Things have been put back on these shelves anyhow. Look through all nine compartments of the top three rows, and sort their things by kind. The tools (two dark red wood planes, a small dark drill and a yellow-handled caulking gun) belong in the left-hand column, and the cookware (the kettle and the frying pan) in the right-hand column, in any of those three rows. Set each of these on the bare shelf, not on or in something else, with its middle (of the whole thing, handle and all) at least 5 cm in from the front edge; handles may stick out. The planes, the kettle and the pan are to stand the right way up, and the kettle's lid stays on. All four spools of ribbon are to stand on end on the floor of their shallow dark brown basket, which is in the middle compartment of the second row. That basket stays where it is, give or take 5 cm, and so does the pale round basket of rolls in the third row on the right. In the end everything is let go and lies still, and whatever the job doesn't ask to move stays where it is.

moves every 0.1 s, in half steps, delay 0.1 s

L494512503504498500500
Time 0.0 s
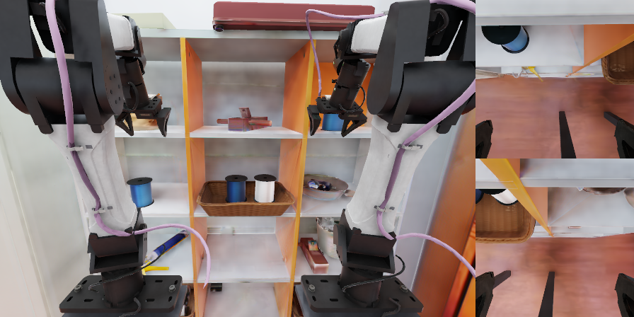C513 R566521396496588548600503502090 L435521390498589545600501504090

L487526507508496501500
L477546509514492502500
L468550513522488502500
L464552520530486505500
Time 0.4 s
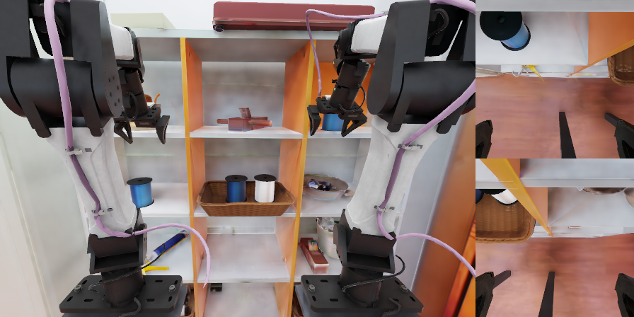C513 R566521396496588548600503502090 L432528390496589546600501507090

L460552530536486506500
L468532533532490506500
L465530538534490504500
L463532542538490504500
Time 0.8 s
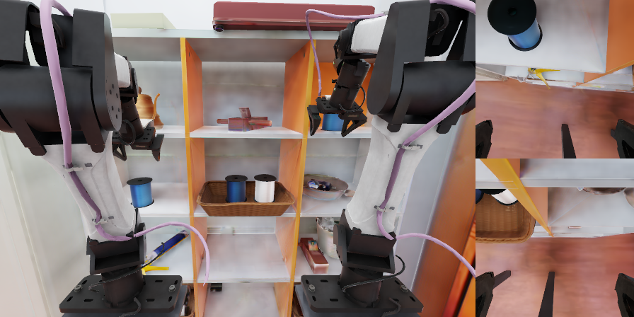C513 R566521396496588548600503502090 L427540391490584553599503514090

L472526533532492504500
L470528535532490504500
L467526543538490504500
L461542544538488504500
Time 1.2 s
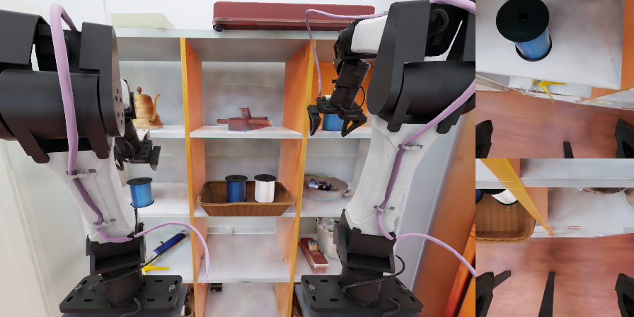C513 R566521396496588548600503502090 L423549394486578561598503519090

L459544546538488504500
L459530558540488507500
L457526564540488507500
L458522566536488506500
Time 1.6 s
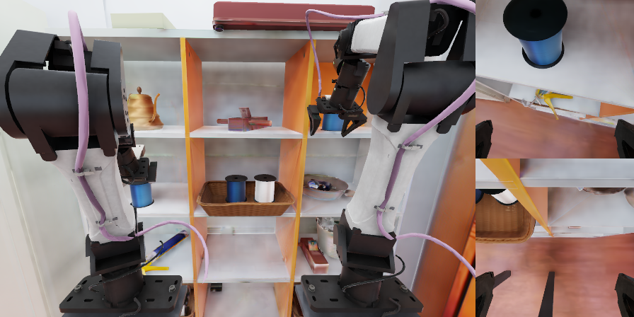C513 R566521396496588548600503502090 L417562397480571567596502526090

L459514562534488506500
L466498552529490507500
L469492545527490507500
L471492539523490507500
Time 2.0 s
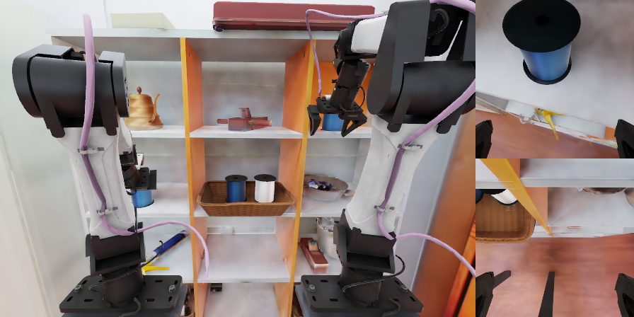C513 R566521396496588548600503502090 L413569404477564573595500530090

L474498533519492506500
L479502526516492504500
L484498520516494504500
L486498519514494504500
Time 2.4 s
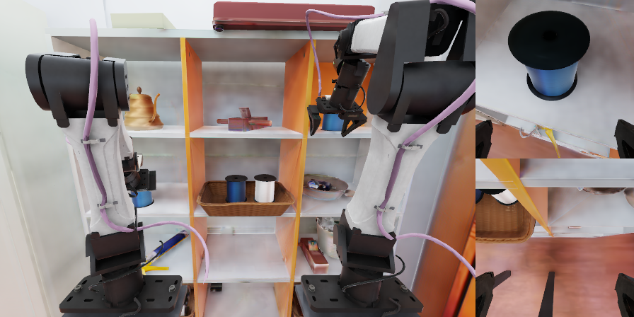C513 R566521396496588548600503502090 L411570408474559576594500533090

L486500519512494503500
L486504517510494501500
L488504515510494501500
L493500509508496501500
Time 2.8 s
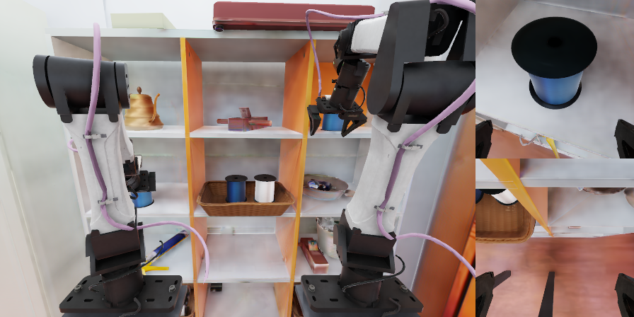C513 R566521396496588548600503502090 L409571411471556578594500535090

L495496507506498501500
L496494504
L498496504
L498496504
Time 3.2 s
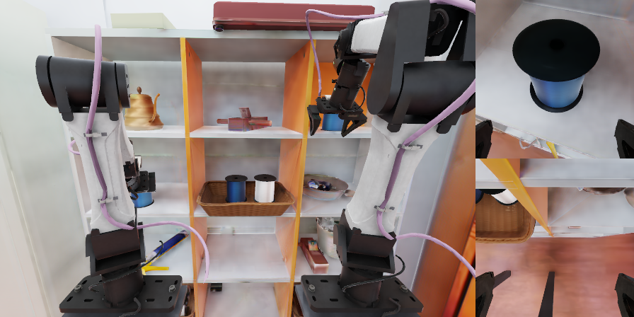C513 R566521396496588548600503502090 L408572411471555578594500535090

L498496504
L498498502
hold
hold
hold
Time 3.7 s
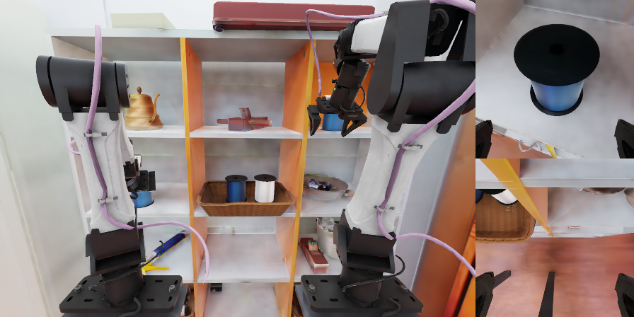C513 R566521396496588548600503502090 L408571412470554579593499536090

hold
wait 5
L494510513
L491518527
L483528546
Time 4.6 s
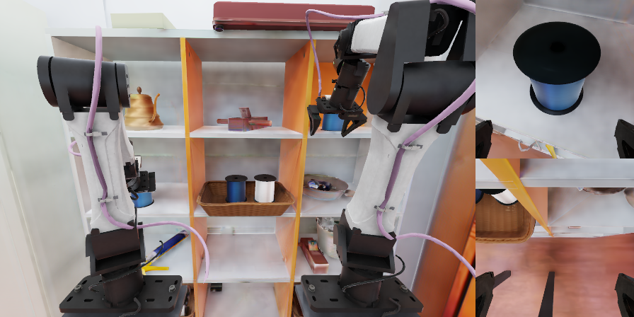C513 R566521396496588548600503502090 L408573412471555578593499536090

L474518566
L471506581509502505500
L470502585511504505500
L473500575511504505500
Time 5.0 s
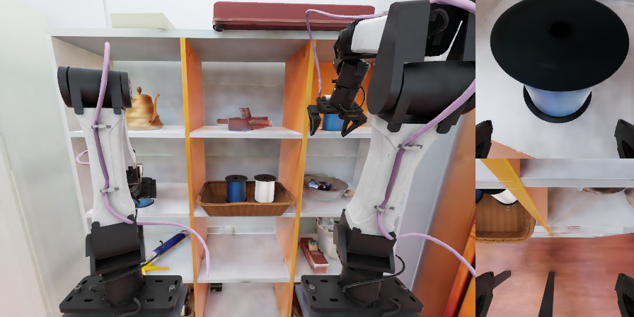C513 R566521396496588548600503502090 L405582419472559576593499536090

L476500568511502505500
L484498555509502505500
L486496549509502505500
L490488535507502505500
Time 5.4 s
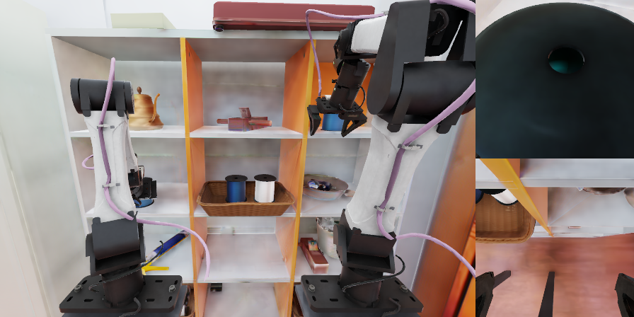C513 R566521396496588548600503502090 L402586427472557577594499535090

L493484525508502503500
L496482518506502503500
L496482516506502503500
L496484516
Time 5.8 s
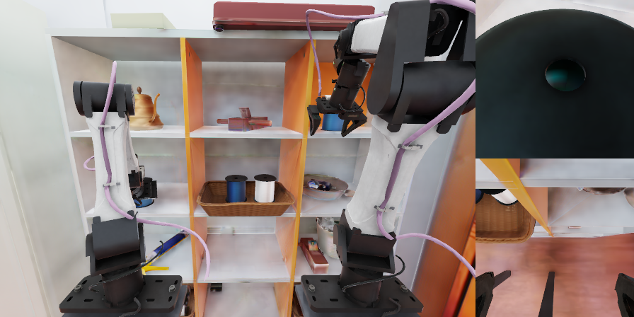C513 R566521396496588548600503502090 L401586429471556578594499535090

L496484516
L496486514
L499492508
L502498504500502500460
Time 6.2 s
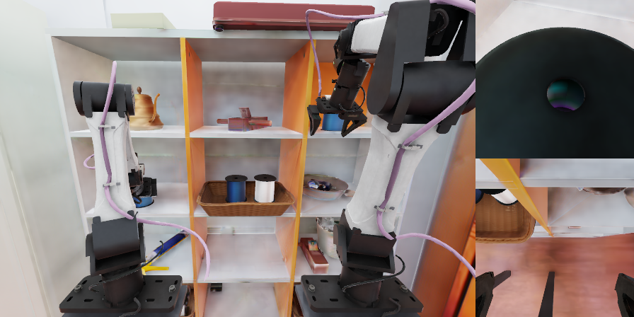C513 R566521396496588548600503502090 L400584430471554579594499535090

L502500502500500500460
L500500500500500500460
L500500500500500500460
L500500500500500500460
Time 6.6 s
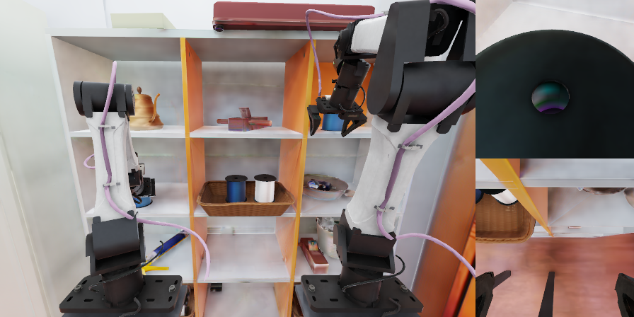C513 R566521396496588548600503502090 L401584431471554579594499535076

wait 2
L500490500
L500478500
L500458500
L500438500
L500440500
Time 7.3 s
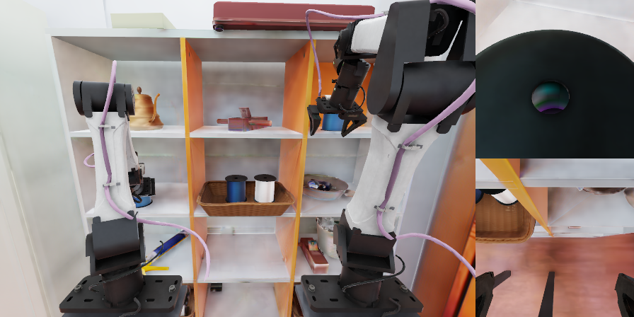C513 R566521396496588548600503502090 L401583430472555578594499535076

L500448502
L500466502
L502478498
L500476500
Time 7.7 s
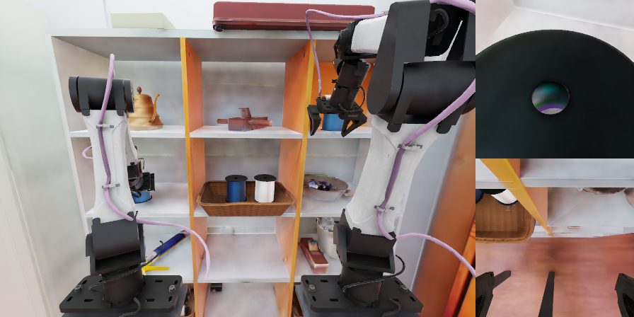C513 R566521396496588548600503502090 L401579431472556578594499535076

L500474502
L500472504506500503490
L500478504
L500488502
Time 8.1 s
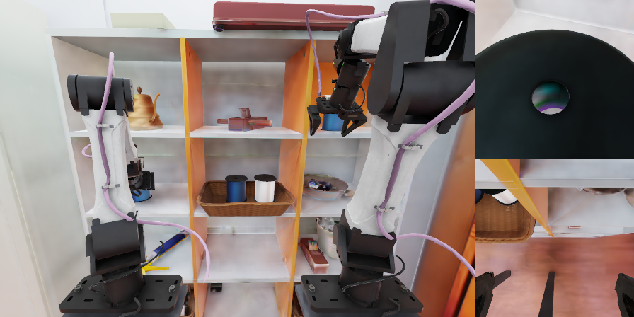C513 R566521396496588548600503502090 L401577431472555579594499535076

hold
hold
hold
L519504478496496500490
L537506458490494497490
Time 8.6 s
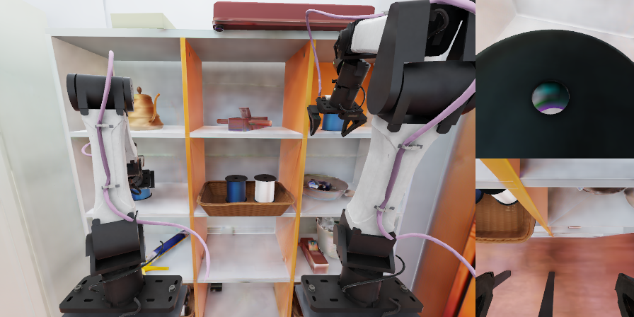C513 R566521396496588548600503502090 L401576431471554579594499535076

L556504436488492497490
L561506426486490496490
L548512433488490497490
L544514433488488497490
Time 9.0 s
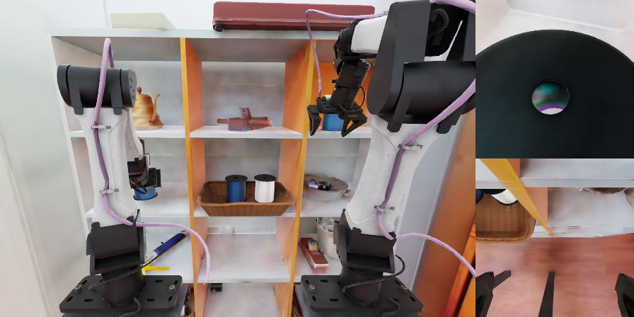C513 R566521396496588548600503502090 L411573424472555578594500534076

L546516429488488499490
L555514422486488498490
L535514442488490499490
L531514441488488499490
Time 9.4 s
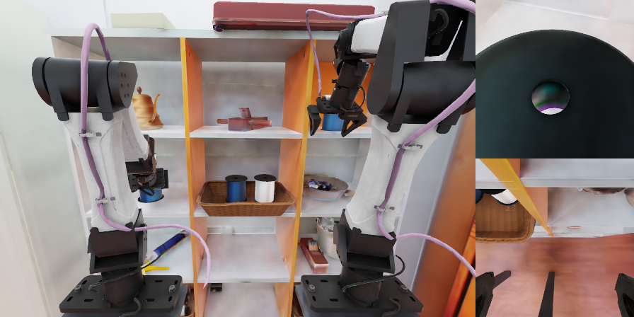C513 R566521396496588548600503502090 L421570416471557577594500535076

L534520433488488501490
L549522419486488500490
L555516420488492503490
L551514421490490503490
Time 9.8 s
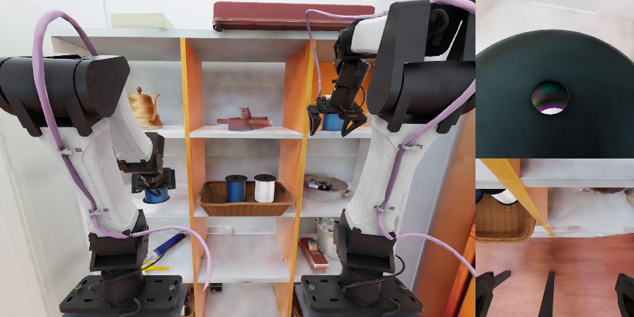C513 R566521396496588548600503502090 L429568408470556577594501535076

L545518421487488505490
L547520425487488505490
L544518431489488505490
L535520438489488507490
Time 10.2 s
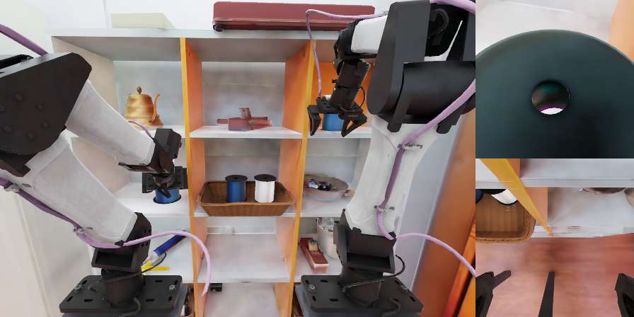C513 R566521396496588548600503502090 L443563400473554580595500532076

L536516452491490507490
L540512466493492507490
L549502479497494508490
L527494489499492508490
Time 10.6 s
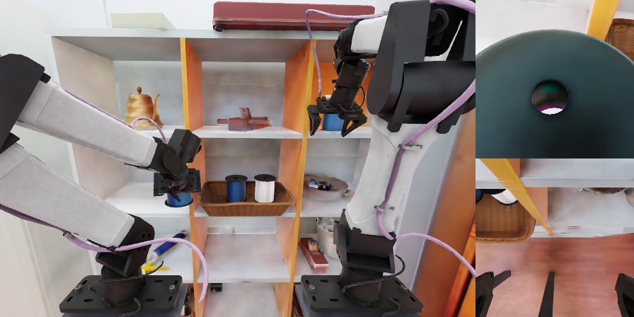C513 R566521396496588548600503502090 L455563394477555580596500527076

L525488507504490504490
L530490520506490503490
L549488530506496503490
L545488529508498501490
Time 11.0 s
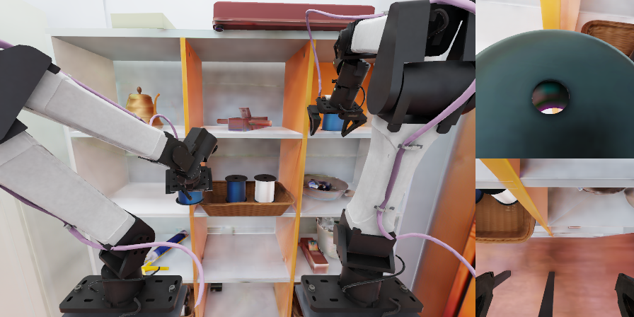C513 R566521396496588548600503502090 L463562395479555581597500524076

L541488543510496501490
L542494555508496503490
L551500564506500503490
L542498555508500503490
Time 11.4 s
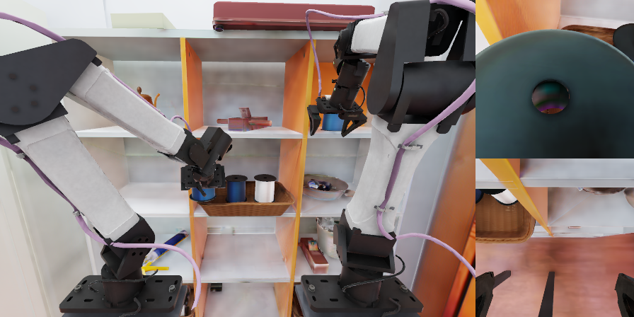C513 R566521396496588548600503502090 L473561401482554583598499521076

L536508558508500501490
L533524566
L534536576502500502490
L523528559
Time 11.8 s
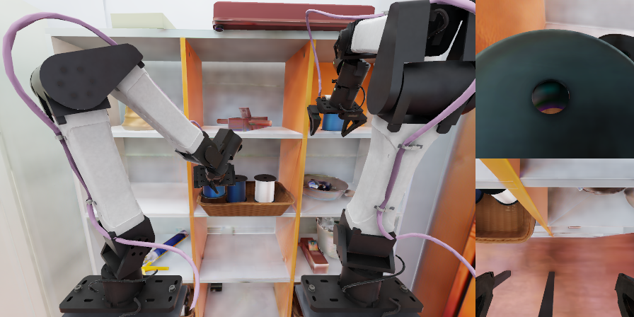C513 R566521396496588548600503502090 L480563410484552584598498520076

L514538550502500502490
L511552544
L508556537500500504490
L498562520497502506490
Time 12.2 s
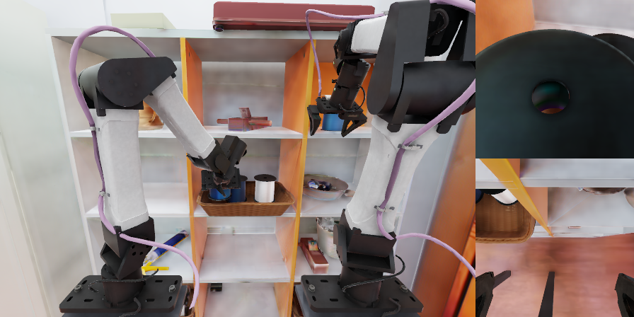C513 R566521396496588548600503502090 L484570417485552584598498519076

L493552511498502504490
L489554505
L484560496493500507490
L481562490491500509490
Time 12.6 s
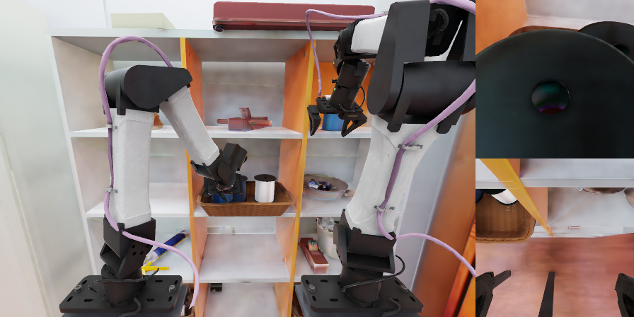C513 R566521396496588548600503502090 L485575420487552584598498517076

L481554492493500509490
L481550492493498509490
L479548492493498509490
L485532494495498506490
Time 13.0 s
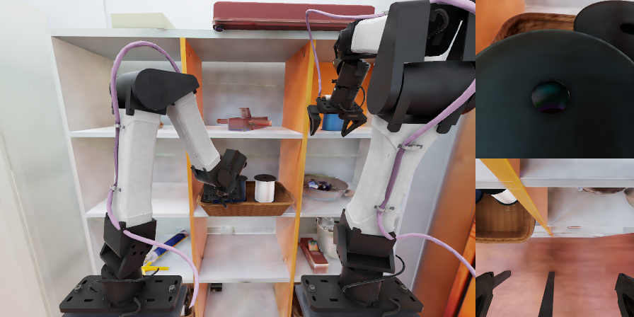C513 R566521396496588548600503502090 L485579419487553584599499516076

L490518497498498502490
L490516497
L488518497
L488518497
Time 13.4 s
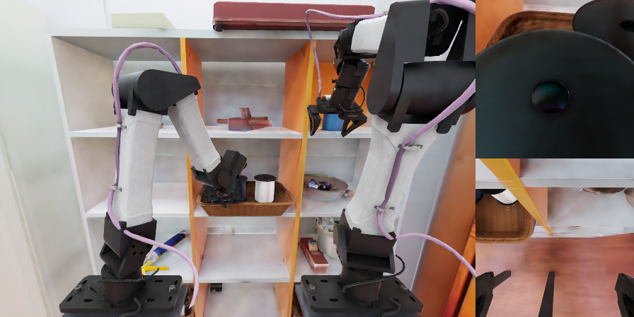C513 R566521396496588548600503502090 L485579419487553584599498516076

L488518497
L488518497
L488518497
L488518497498498504514
L488518497497498506514
L489516495497498506513
L489516493495498506500
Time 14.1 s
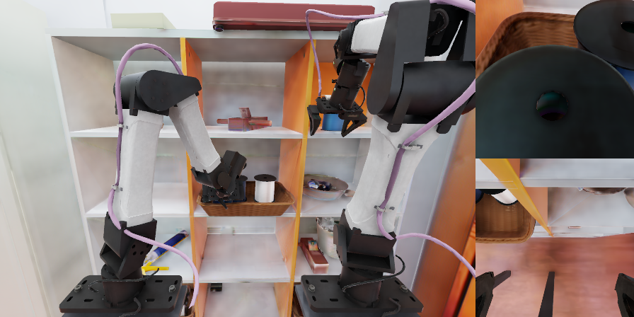C513 R566521396496588548600503502090 L485580420488552585599497516088

L489514491495498506500
L491510493495498506500
L494508495
L496506496
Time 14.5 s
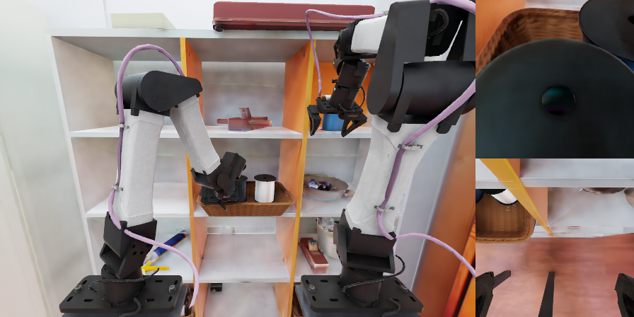C513 R566521396496588548600503502090 L484581420486552584599498517088

L496506496
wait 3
L500492480
L498484462496502502500
L498472443
